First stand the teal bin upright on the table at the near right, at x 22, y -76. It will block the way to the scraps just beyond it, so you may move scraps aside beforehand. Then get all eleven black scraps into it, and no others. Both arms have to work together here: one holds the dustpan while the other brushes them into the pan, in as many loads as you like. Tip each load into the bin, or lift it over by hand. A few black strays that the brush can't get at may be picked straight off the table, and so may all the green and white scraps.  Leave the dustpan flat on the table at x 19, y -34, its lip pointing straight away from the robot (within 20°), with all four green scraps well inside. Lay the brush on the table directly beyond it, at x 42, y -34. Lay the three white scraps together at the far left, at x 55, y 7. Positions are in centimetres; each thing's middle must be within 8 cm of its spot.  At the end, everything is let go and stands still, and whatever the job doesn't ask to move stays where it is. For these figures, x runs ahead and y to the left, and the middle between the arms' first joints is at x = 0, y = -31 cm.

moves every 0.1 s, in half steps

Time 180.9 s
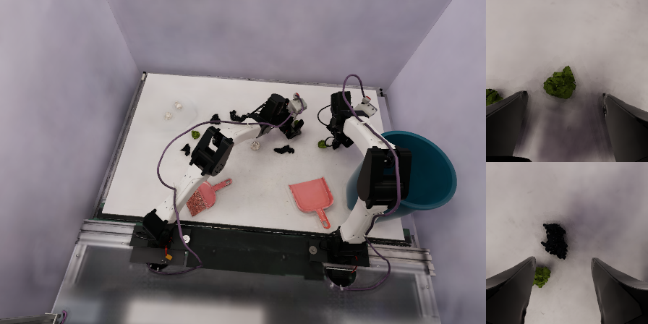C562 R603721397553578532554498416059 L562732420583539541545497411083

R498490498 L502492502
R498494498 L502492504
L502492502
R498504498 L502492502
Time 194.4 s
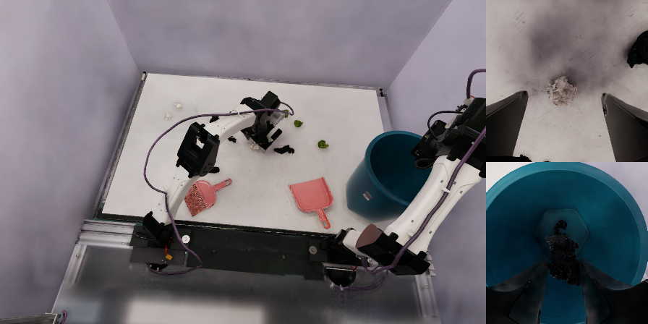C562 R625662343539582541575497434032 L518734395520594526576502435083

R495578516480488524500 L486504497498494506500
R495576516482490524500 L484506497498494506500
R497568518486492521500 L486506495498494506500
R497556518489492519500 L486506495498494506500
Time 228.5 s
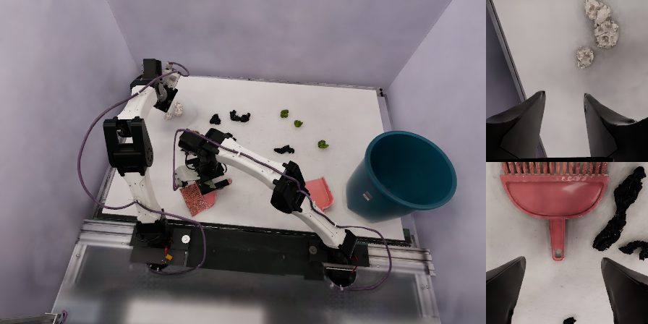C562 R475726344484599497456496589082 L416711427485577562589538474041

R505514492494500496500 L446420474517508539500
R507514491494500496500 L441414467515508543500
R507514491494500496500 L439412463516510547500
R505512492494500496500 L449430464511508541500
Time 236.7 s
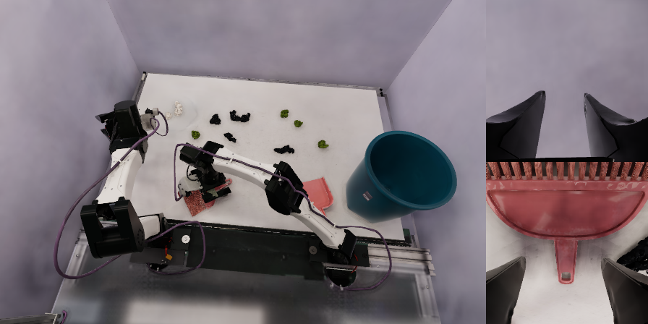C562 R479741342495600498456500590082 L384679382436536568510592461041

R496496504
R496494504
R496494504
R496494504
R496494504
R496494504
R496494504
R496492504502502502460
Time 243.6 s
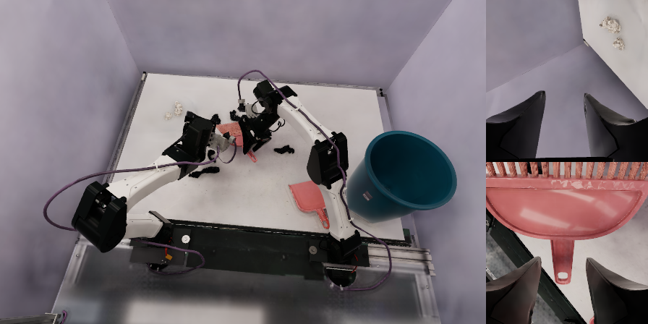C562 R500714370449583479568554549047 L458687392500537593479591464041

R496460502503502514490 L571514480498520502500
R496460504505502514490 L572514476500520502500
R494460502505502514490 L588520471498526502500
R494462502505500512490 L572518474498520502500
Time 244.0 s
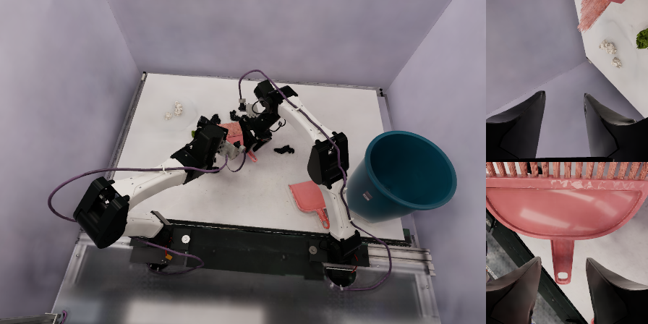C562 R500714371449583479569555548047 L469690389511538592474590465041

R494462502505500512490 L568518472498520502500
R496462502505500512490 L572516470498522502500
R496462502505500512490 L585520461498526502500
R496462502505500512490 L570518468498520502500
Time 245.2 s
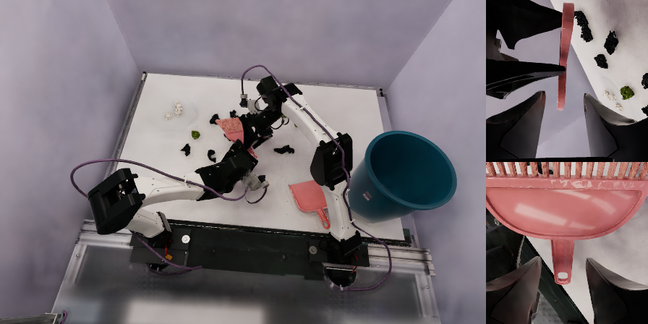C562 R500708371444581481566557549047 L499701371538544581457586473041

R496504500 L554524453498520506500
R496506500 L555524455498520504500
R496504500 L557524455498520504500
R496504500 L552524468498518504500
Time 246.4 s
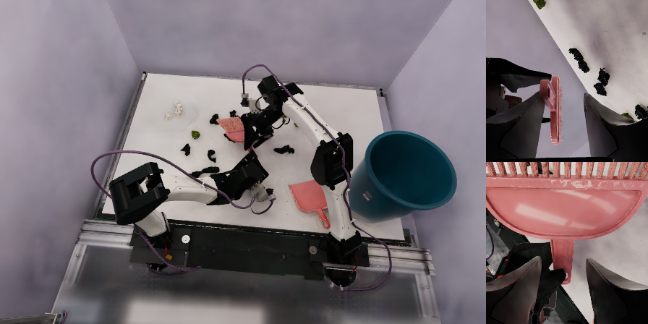C562 R500708372444581482566557548047 L510711367547549574450583477041

R496504498 L522488518504506498500
R496504498 L520488520504504498500
R496504498 L519486517504504498500
R496504498 L519486513
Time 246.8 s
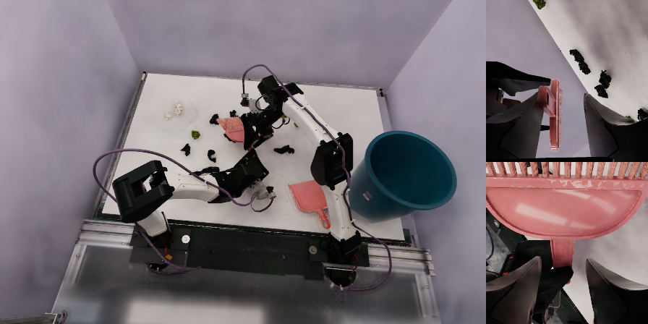C562 R500708372444581482566557549047 L511712370547548574450583477041

R496506498 L519484509
R496506498 L519482507
R498506498 L517482507
R498504498 L516482505
R498504498 L516482505
R498506498 L516482505
R496506498 L516482505
R498506498 L516482505
R498506498 L516482505
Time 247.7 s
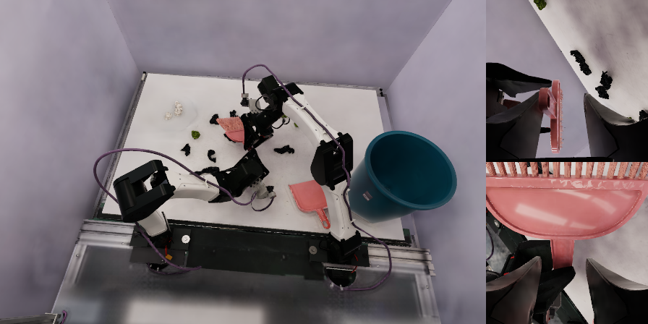C562 R500708372444581482566557549047 L512712370547548574450584478041

R498504498 L514484505
R496504498 L510490503
R498506498 L504496500
R496506498
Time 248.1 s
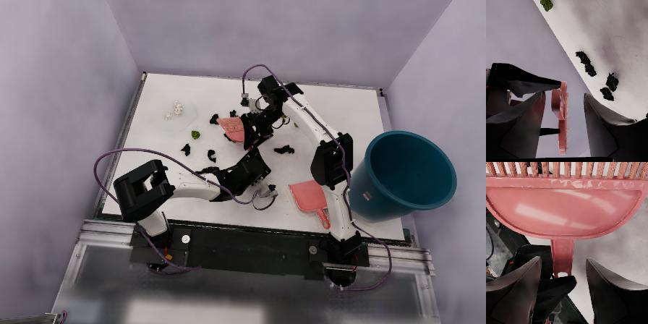C562 R500708372444581482566557549047 L513710371549547574450584479041

R498506498
R498506498 L500500500500502500494
R498506498 L500500500500502500494
R498506498 L500500500500500500488
R498506498 L500500500500500500488
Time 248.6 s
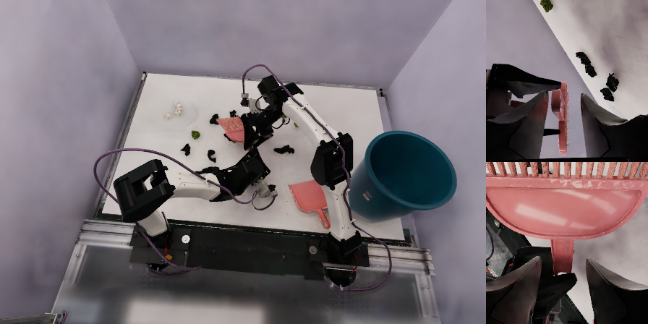C562 R500708372444581482566557549047 L513710371549547573450584479031

R498504498 L500500500500500500488
R498506498 L500500500500500500488
R498506498 L500500500500500500488
R498506498 L500500500500500500488
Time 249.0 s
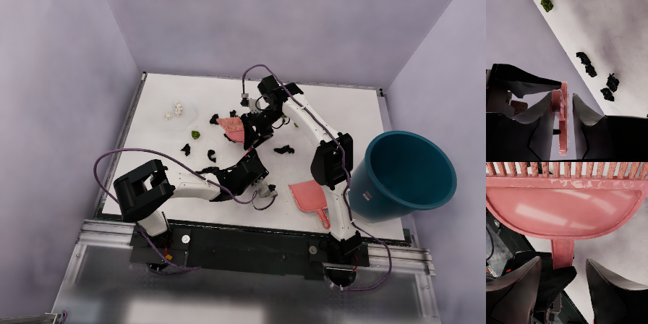C562 R500708372444581482566557549047 L513710371549547574450584480014

R498506498 L500500500500500500491
R498506498 L498504498498500502493
R498506498 L496506498498500502495
R498506498 L496506496498500502495
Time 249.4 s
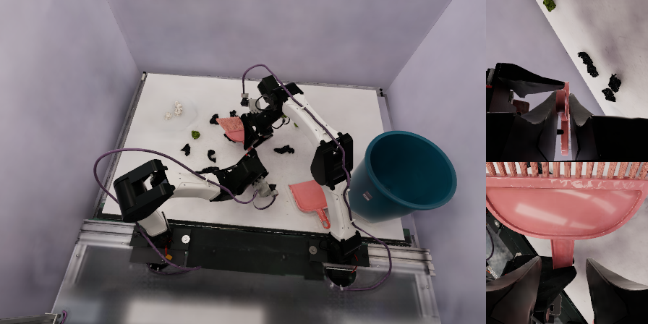C562 R500708372444581482566557549047 L514709371550546574451585480008

R498504498 L496506496498500502495
R498506498 L496506496498500502504
R498506498 L496506496
R498506498 L496506496
R498506498 L496506496
R498506498 L496506496
R498504498 L496506496
R498504498 L496506496
R498504498 L496506496
R498504498 L498506496
R500504498 L496506496
R500504498 L496506498
R500504498 L498506498
R500504498 L498506496
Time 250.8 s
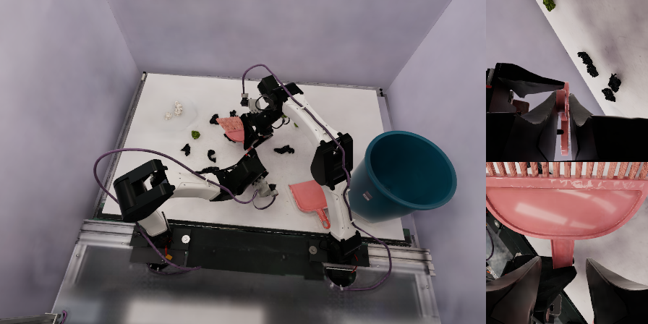C562 R500708372444581482566557549047 L514709371549546574451585480008

R498504498500498500516 L498506496
R498504498500498500516 L498506496
R500504498500498500515 L498506498
R500504498 L498502498
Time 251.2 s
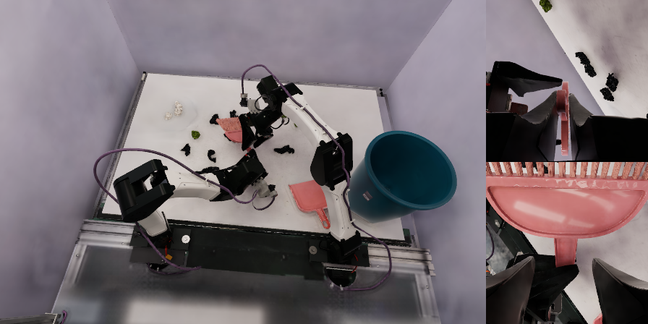C562 R499708371444581482566557549061 L513711371549548573450584479008

R502506500 L500498500
R504506502
R504506502 L502496500
R506502502 L502496500
R506502502 L502494500
R513490507504500504500 L502496500
R519476513511500509500 L500494502
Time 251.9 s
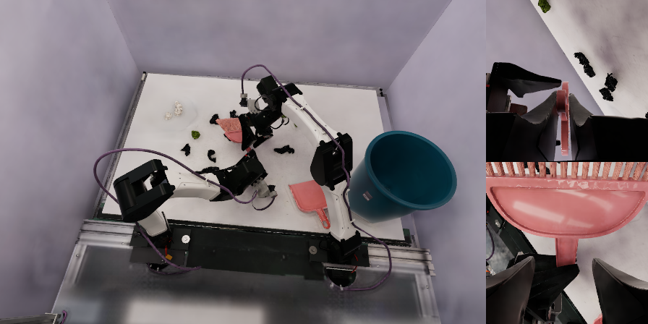C562 R499708371443580481565558549061 L513711370549548573449583479008

R533460517519502513492 L502494502
R544442519528502518492 L502494502
R559438513537504511494 L498492502500498494500
R565444505541506505500 L494488504497498490500
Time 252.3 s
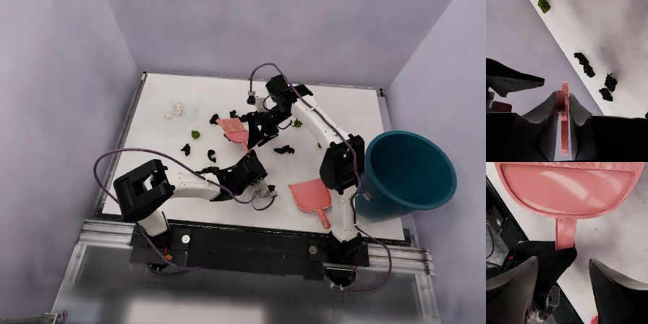C562 R505703371439578488564558551054 L513711370549549573449583478008

R567472485539508491500 L487478509490494481500
R572496476538510479500 L477466516486490473500
R578516472536514471500 L466450521481486461500
R580520473535516467500 L464438523476484454500
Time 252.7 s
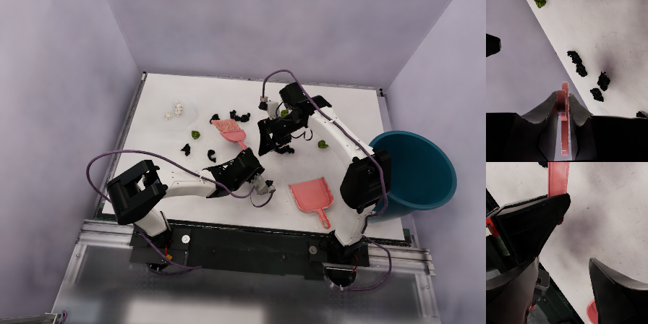C562 R515702363444583500569547555054 L509709372550550571458586469008

R580522475535518465500 L464436523474484450500
R580520475535520463500 L468440521472486448500
R580520473535520463500 L472438520470486448500
R582522471533524463500 L476434522472486446500
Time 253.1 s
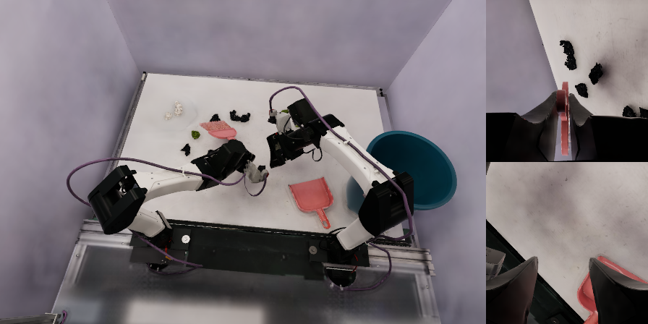C562 R526706355456589514577529556054 L501703376552550569480586453008

R584522471533524463500 L480426522471488444500
R584522471531526463500 L480426522471488444500
R584522467523526466500 L481430518474490446500
R581522463518528468500 L483430517476490448500
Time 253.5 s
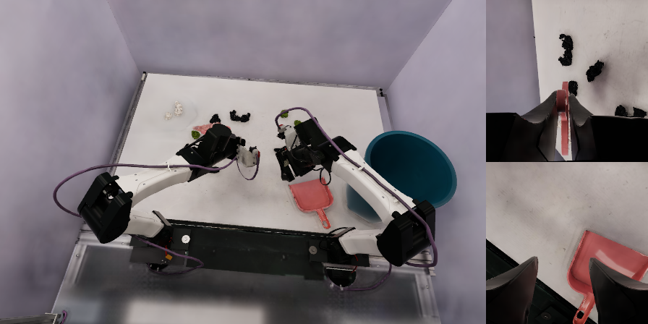C562 R536709347470591527584512553054 L495697380557548567504580440008

R572520470510526473500 L493440511480494455500
R569522462502526476500 L495440510483494459500
R570524452494528478500 L497438512487496461500
R577530438488528479500 L491434515487494461500
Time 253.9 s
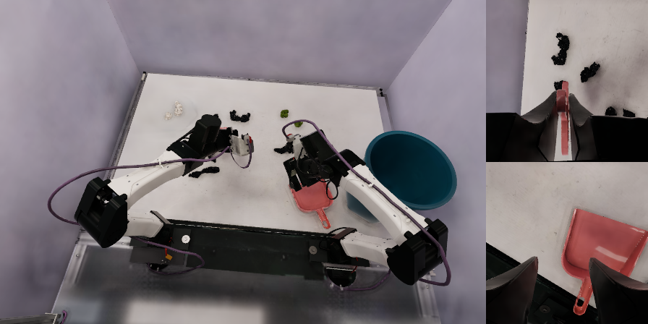C562 R544711340478593530589506545054 L492693382560547565519570432008

R564524451488524481500 L497438512493496468500
R564522449486524481500 L497434512493496468500
R566526445484524481500 L499434510493498466500
R577532430480526480500 L491432515491496463500
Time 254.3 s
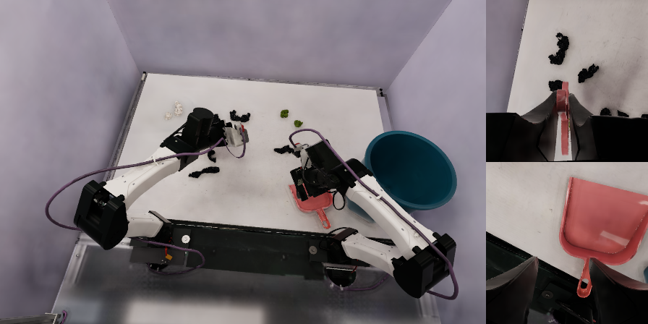C562 R550714331483595526592506539054 L489690383562545564530562427008

R569526440484524481500 L493436515495496468500
R569524440482524481500 L495432512495496466500
R571526436482526481500 L495430512493496466500
R578532425478526480500 L489428515491496463500
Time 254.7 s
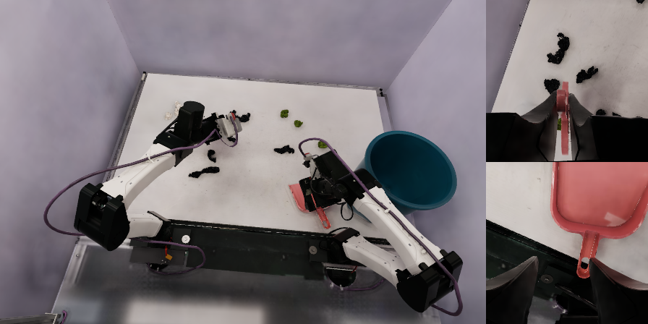C562 R558716322488597521595505531054 L486687385564543564541552425008

R576528424478526480500 L482418520487492457500
R572526428478524480500 L480416520484492453500
R558520447482518481500 L478414520480490449500
R545518464485514483500 L480416520480492447500
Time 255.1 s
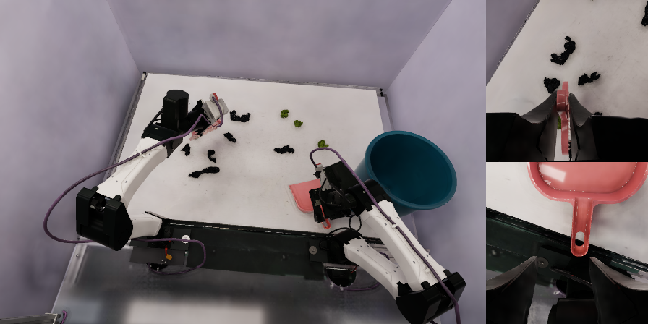C562 R565719313492598516597504522054 L480678389565537566557535425008

R532512479489510485500 L481424518478492448500
R527510488493508485500 L485436515478494452500
R523508492495506486500 L493448511481498459500
R524508494495506486500 L497460510483500465500
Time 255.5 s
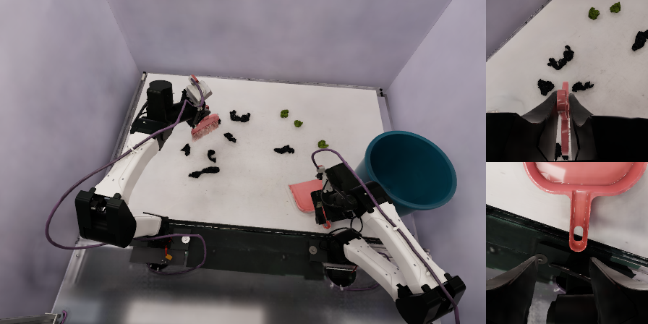C562 R565719312492599515598504521054 L475672392567531567567513427008

R524508496495506486500 L497468510485500469500
R524508496495506486500 L499472510492500475500
R524508494495506486500 L503476510499502482500
R524508494495506486500 L507480509505504488500
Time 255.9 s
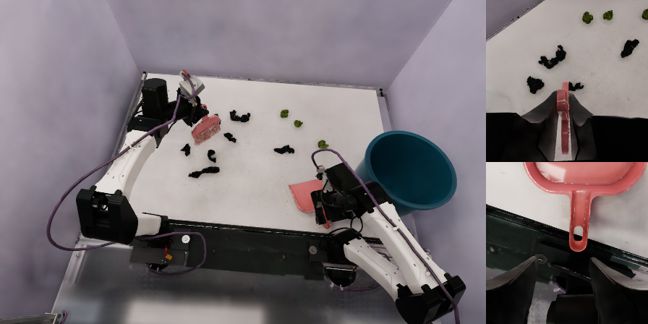C562 R566719311493599515598504521054 L473672392568531566570500428008

R524508494495506486500 L507486511507504489500
R524508496495506486500 L505490514509504491500
R524508496495506486500 L503498514507502493500
R520508496495506488500 L503500512508504495500
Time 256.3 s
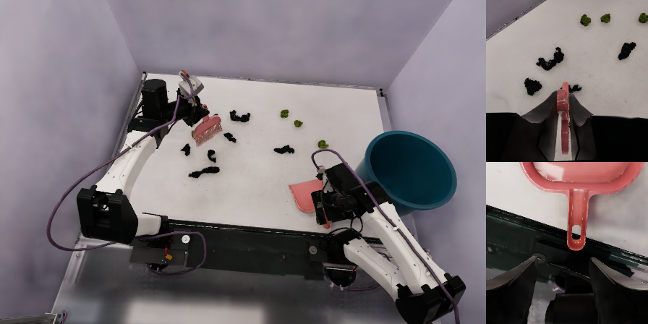C562 R566719311494599515598503521054 L474673392569529566569498428008

R518506497495504490500 L503496512510504495500
R516506497495504490500 L503492512510504495500
R516506497495504490500 L503488512510504495500
R516506497495504490500 L503486512510502497500
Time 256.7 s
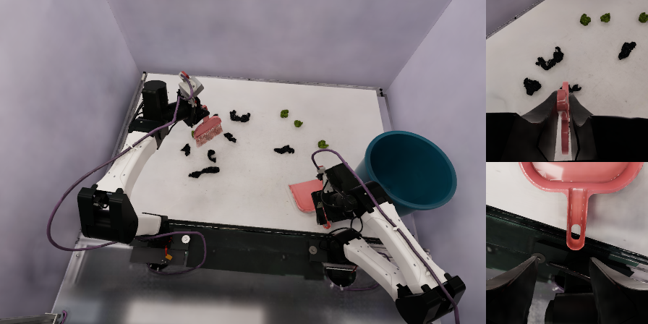C562 R566719311494599515598503520054 L474673393570529566569498428008

R516506499497504490500 L503486510510502497500
R516506499497504490500 L503486510510502497500
R516506499497504490500 L503486510510502497500
R516506497497504490500 L503488510510502497500
R514506497495504490500 L503488510510502497500
R512506497495504492500 L503488510508502497500
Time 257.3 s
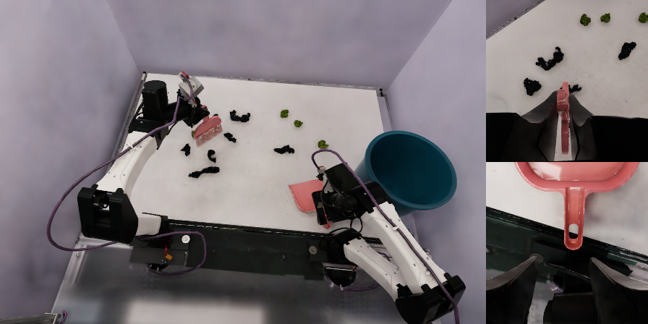C562 R567719311496599514598501520054 L474674393570529566569498428008

R510504499498504494500 L503486510508502497500
R510504499498502494500 L503486510510502497500
R510504499 L503486510510502497500
R510504499 L503486510510502497500
R510504499 L503486510510502497500
R510502499 L503486510508502497500
